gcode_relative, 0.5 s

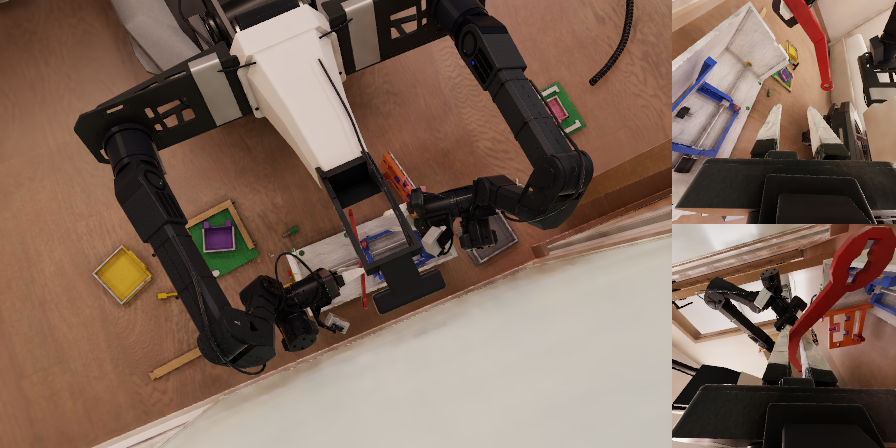R 270 -32 283, -1 100 -5, -23 -5 -97, 14. L 204 73 256, -21 -91 -36, -65 -14 75, 31. Camera 328 -115 1494, -13 6 -99, 42 91 0

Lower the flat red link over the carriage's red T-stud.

T1 G91 G1 X0.0 Y0.0 Z0.0 A0.0 B0.0 C0.0 S0.0
T2 G91 G1 X-17.9 Y11.6 Z-8.4 A7.3 B-16.8 C-8.6 S31.2
